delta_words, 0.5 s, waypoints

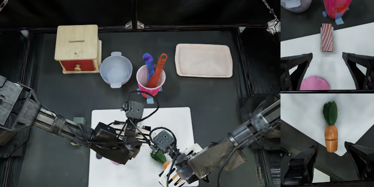R 115 832 119, -12 98 12, 75 1 66, 61. L -14 856 266, 10 79 61, 98 1 -18, 61. Camera 909, 1 91 41, 100 -1 0

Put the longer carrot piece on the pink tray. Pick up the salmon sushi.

R left 4 down 52 away 6 tipaway 1 ccw 1 open 1 L right 4 down 28 away 29 tipaway 0 open 1
